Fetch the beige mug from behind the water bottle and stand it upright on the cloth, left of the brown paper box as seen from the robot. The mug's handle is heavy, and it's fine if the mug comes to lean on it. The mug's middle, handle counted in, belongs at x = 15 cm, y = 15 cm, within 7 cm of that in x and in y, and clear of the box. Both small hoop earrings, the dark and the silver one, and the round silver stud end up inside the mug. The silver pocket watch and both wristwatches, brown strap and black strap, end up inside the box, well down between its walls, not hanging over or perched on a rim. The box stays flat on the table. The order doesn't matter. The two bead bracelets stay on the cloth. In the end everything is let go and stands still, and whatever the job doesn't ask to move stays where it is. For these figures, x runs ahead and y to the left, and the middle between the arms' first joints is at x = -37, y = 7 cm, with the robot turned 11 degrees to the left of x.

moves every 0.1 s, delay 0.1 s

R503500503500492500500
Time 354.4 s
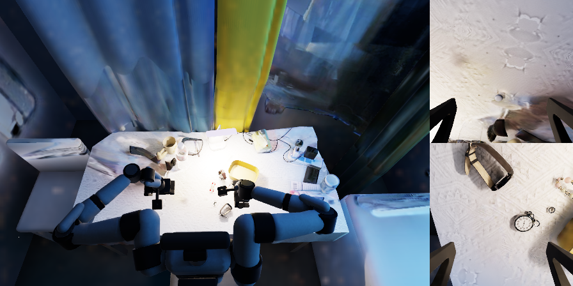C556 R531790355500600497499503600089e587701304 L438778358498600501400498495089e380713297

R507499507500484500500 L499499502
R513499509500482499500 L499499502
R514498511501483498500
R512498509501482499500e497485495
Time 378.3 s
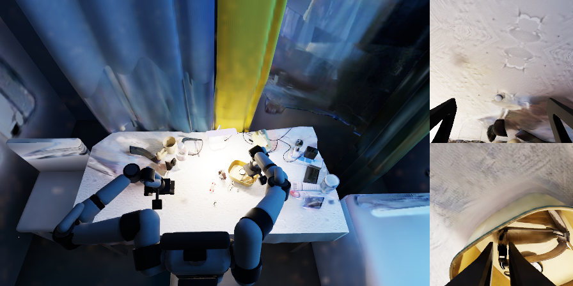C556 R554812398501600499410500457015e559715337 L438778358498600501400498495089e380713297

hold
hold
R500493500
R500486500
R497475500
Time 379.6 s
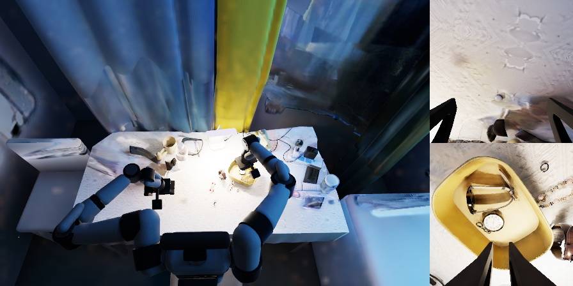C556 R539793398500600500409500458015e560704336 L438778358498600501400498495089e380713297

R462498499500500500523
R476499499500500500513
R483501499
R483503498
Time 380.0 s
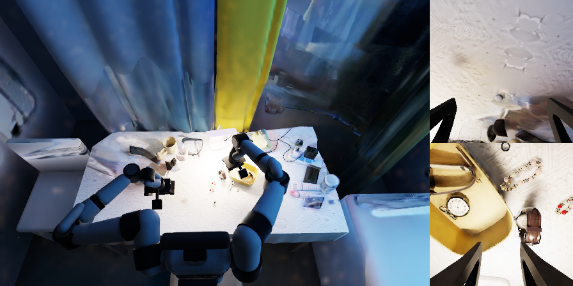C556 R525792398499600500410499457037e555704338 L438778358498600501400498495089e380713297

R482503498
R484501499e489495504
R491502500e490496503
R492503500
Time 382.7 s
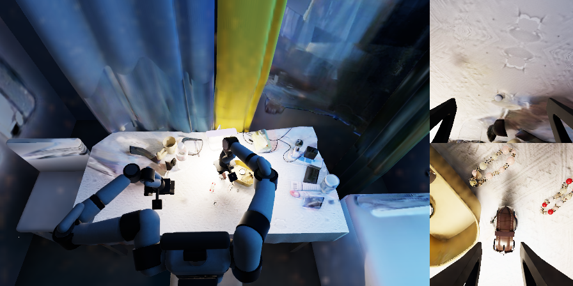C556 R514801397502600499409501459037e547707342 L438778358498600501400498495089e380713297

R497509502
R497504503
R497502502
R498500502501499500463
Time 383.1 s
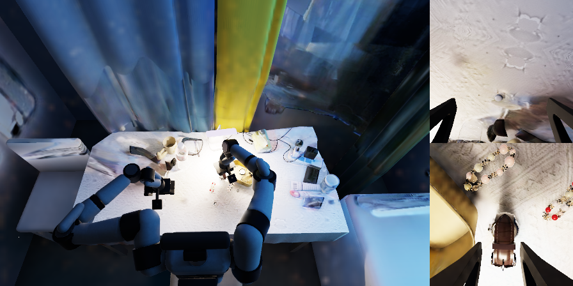C556 R514805397501600498408500460037e546710342 L438778358498600501400498495089e380713297

R498500502501499500463
R498499502501499500478
R498499502501499500485
R498499502501499501486
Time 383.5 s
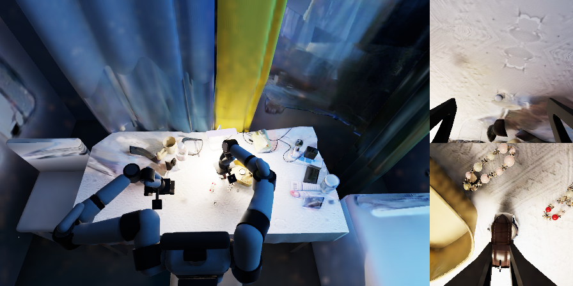C556 R514805397501600499408500460016e546710342 L438778358498600501400498495089e380713297

R498499502501499500486
hold
R499496500
R499492500
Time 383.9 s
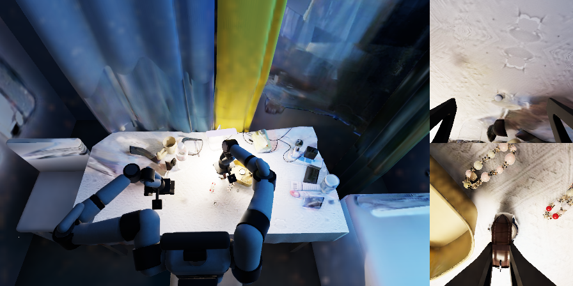C556 R514805397501600499408501460015e546710342 L438778358498600501400498495089e380713297

R500486500
R500481501
R503487500
R504495499
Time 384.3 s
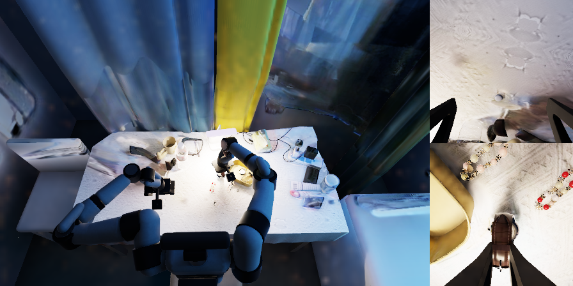C556 R512800398500600500409500459015e546708342 L438778358498600501400498495089e380713297

R503499498
R502500497
R502500497
R502501497
R502500498
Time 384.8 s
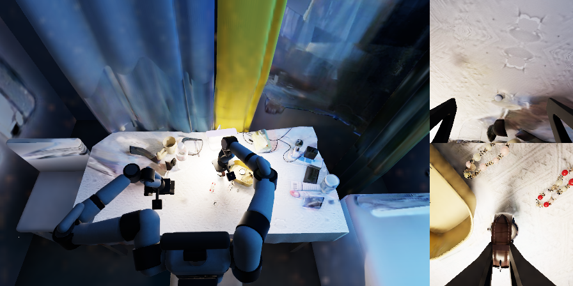C556 R512799398500600501409500459015e546707342 L438778358498600501400498495089e380713297

hold
hold
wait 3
R500493500
R500486500
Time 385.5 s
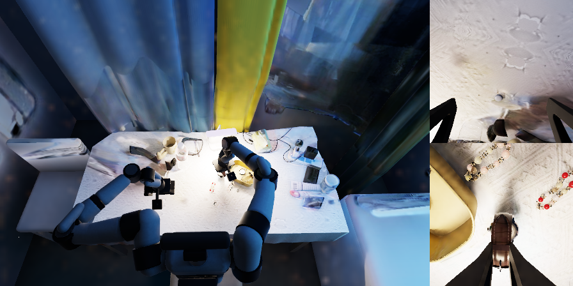C556 R512799397500600500409500460015e547706342 L438778358498600501400498495089e380713297

R501475502
R502468503
R511472505501502500490
R521479507501504500490
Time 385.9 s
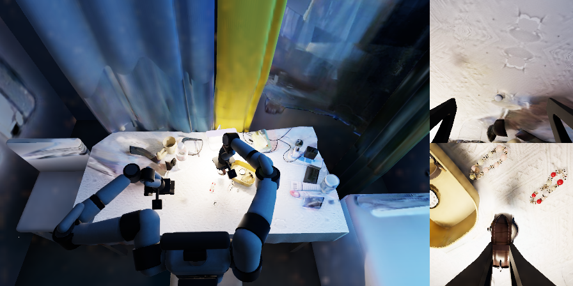C556 R513790397500600499409500460015e548702341 L438778358498600501400498495089e380713297

R529490507500506500490
R531496507500507501490
R530506509501506501490
R529515507500506500490
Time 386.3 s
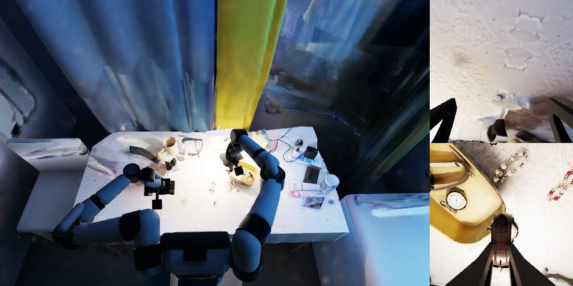C556 R525787400500600500406500467015e551700339 L438778358498600501400498495089e380713297

R519523503500504500490
R509523502
R503519503501501501490
R500510504
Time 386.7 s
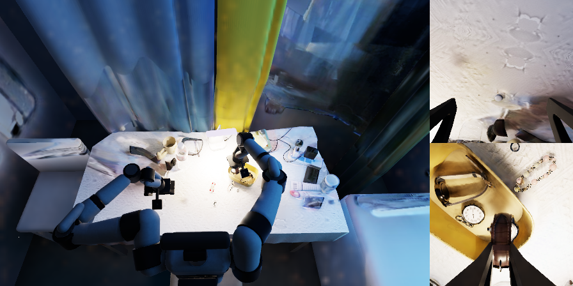C556 R531795400501600498405501470015e553704339 L438778358498600501400498495089e380713297

R500508504
R497508505
R497508505e493503503
R497508502
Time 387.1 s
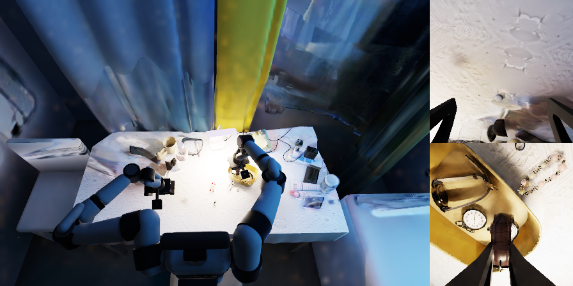C556 R532799400501600499404501471015e553706339 L438778358498600501400498495089e380713297

R498506502
R497504504
R498505504
R498506504
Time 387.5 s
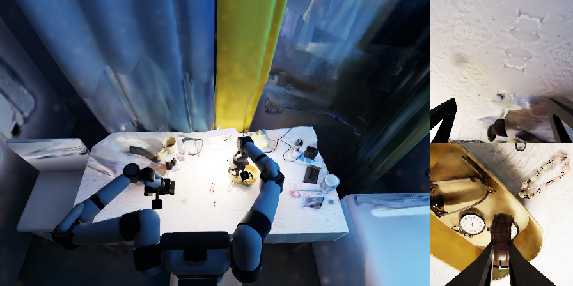C556 R532801400501600499404501471015e552707340 L438778358498600501400498495089e380713297

R497505504
R496502504
R496500504
R498499504
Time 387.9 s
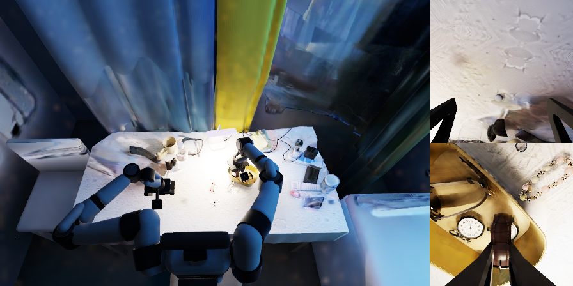C556 R532803400501600498404501471015e551709340 L438778358498600501400498495089e380713297

R498499504
R498499504
R498499504
R498499503
R498500501
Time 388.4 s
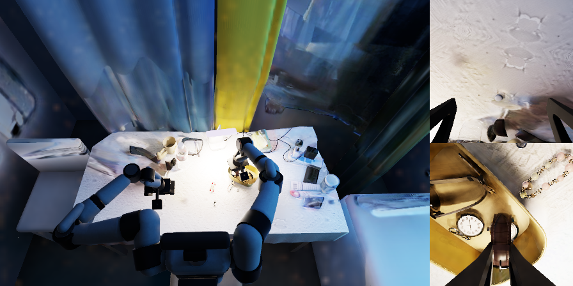C556 R531803401501600499404501471015e551709340 L438778358498600501400498495089e380713297

R499500501
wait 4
R500500500500500500522
R500500500500500500522
R500500500500500500518
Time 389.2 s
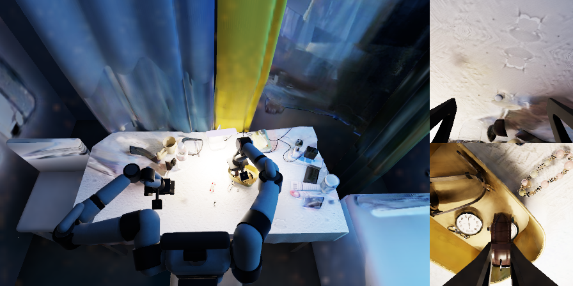C556 R531803401501600499404501471025e551709340 L438778358498600501400498495089e380713297

hold
hold
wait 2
R501494499 L499500506501501500500
R500488500 L497500511502503500500
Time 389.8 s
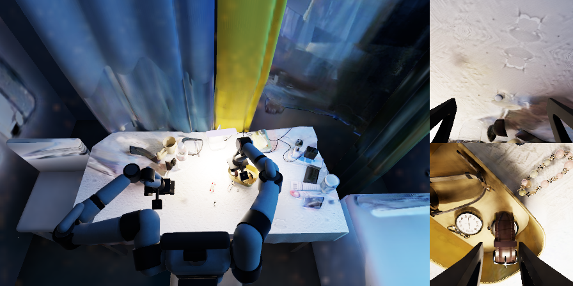C556 R531803401501600500404501471034e551708340 L438778358499600501400499495089e380713297

R500484500 L496500514503504500500
R502484498500501500500 L496499516504504501500e503498507
R504486495499502499500 L496499517504503501500e504496508
R505488493499502499500 L498497517504503500500
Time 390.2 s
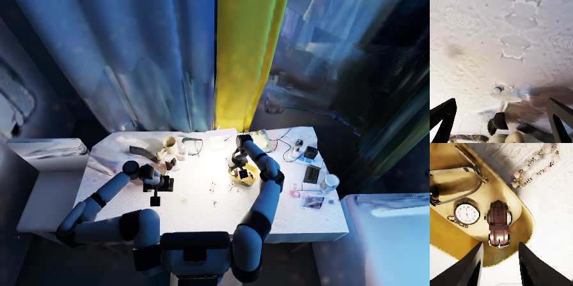C556 R529798401499600500404499472034e552705340 L436779363497600504400497499089e381716300

R503488493500502499500 L499496518504504499500
R503489494 L498498514503504499500
R504492495500505499500 L498498515504503500500
R504495496500508500500 L498498516504503500500e503498507
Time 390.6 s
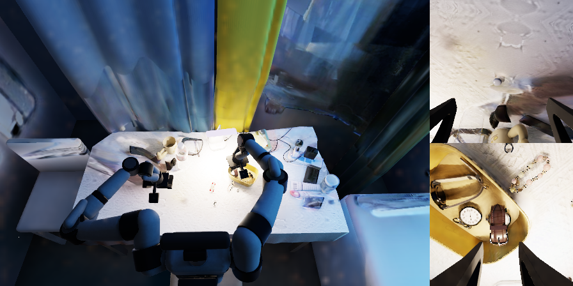C556 R530793399500600499403500474034e554702338 L435779368498600508400498504089e383717302

R504497494500509500500 L498498517504504500500e504498508
R504497494500509499500 L497497516504504500500
R503496495500508499500 L500499514503504499500
R503496496500508499500 L499499515503503499500
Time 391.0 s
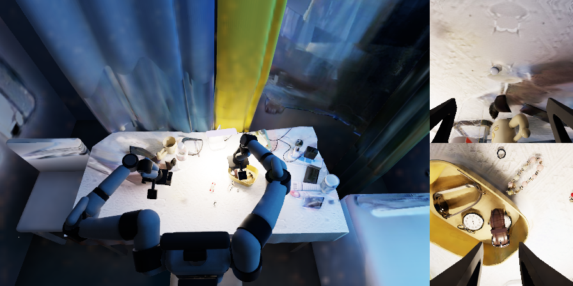C556 R530792397500600499401499485034e556699336 L434779374498599512400497509089e384718305

R503497494500509499500 L498498516503503499500
R504499493500509499500 L498498517504504500500
R503498493500509500500 L498498516504504500500
R504498494500509500500 L500498514503504499500
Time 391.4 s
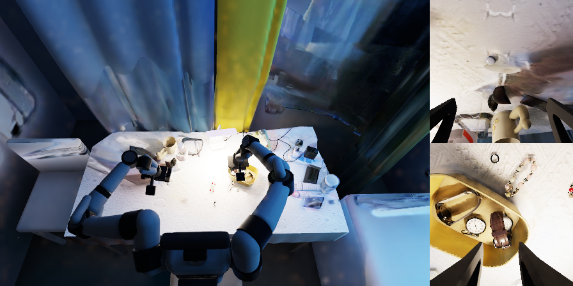C556 R530792395500600500400500497034e558696334 L432779380498599517401496513089e385721308

R504498493499509499500 L499498515503504499460
R504499493499509499500 L499498516503503499460
R503499493500508500500 L499498516503503499470e505503508
R504498493500509500500 L499498516504504499491e505502508
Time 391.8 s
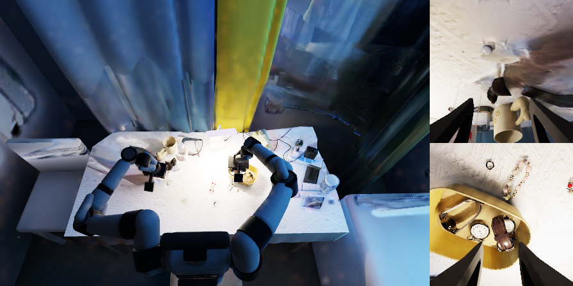C556 R530791393499600500400499509034e560695332 L431779385500598520402496518049e387725310

R504498493499509499500 L498497515504504500500
R504499495499505499500 L499499514503504500500
R502500497 L498499515503503500500
R502500497 L499500515503503499500
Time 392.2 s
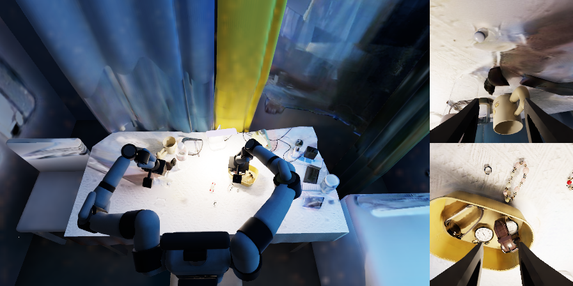C556 R531791392500600500401500517034e562693330 L429778391500597525403494522044e390727313

R502500497 L500500515503504499500
R502500497 L500501513502504499500e506505507
R502500497 L501503512502504499500e506504507
R502500498 L498500514503504500500
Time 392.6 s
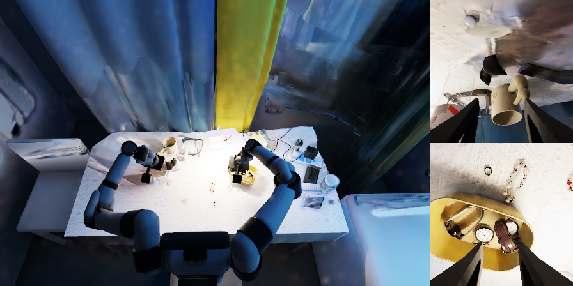C556 R531791392500600500401500517034e562693330 L428779397502596529404493527044e393731317

L500499515503504499500
L500500515503503498500
L501504511501503499500
L500503512502504500500e504500504
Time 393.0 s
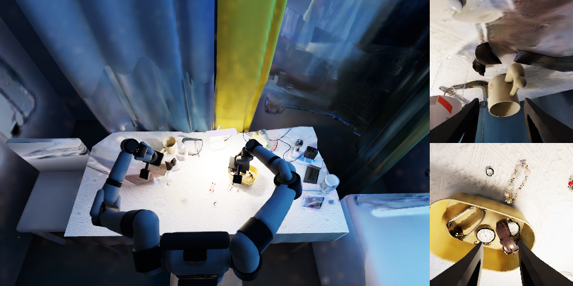C556 R531791392500600499402500517034e562693330 L426778404503594534405492530044e396734319

L500503513502504500500
L501501515503504499500
L502500515504504499500
L498500514504504500500e495473502
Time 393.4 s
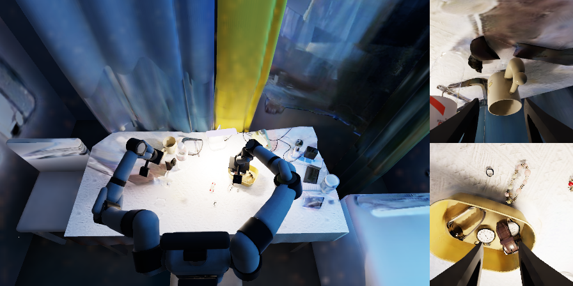C556 R531791391500600499402500517034e562693330 L427780409506593536407492535044e397733321

L494502513503503501500e496472503
L493500515503502501500
L495501516504503500500
L498503515504504500500e503484505
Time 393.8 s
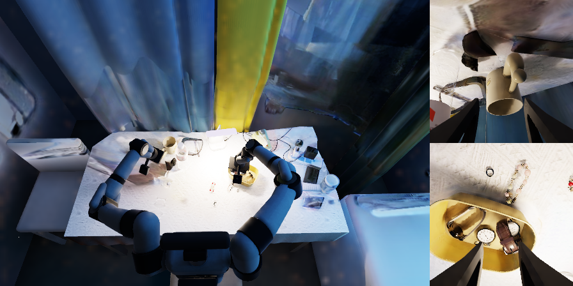C556 R531791391500600499402500517034e562693330 L425782414506592540408490539044e397726322

L503506512503504500500e504483506
L501504511503503500500
L501501513504503499500
L502504511503503500500
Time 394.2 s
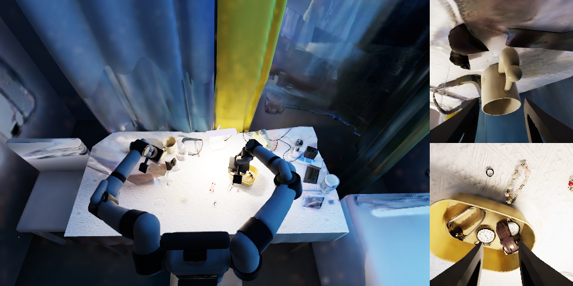C556 R531791391500600499402500517034e562693330 L425785419508590543410488543044e398721324

L503507509502503500500e507489507
L504508507502503499500e507485507
L502501509502503499500
L501497509502502499500
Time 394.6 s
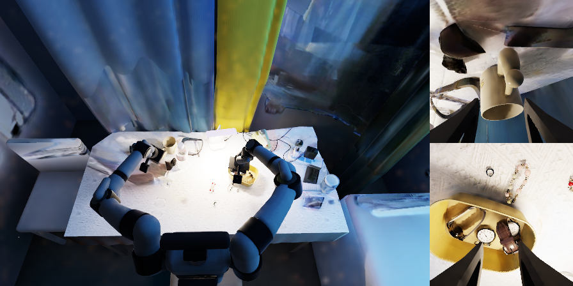C556 R531791391500600499402500517034e562693330 L425790421510589545412486546044e400719326

L503500506502502500500
L504504504e506491504
L502505504501502500500e507488505
L502502505
